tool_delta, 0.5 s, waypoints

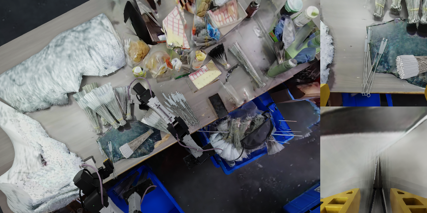R -116 1319 157, -23 97 -13, 9 15 98, 29. L -321 1044 -196, -23 89 39, 87 1 50, 94. Camera 1341, 0 99 11, 100 0 0

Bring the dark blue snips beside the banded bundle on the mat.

R494501507500498503471
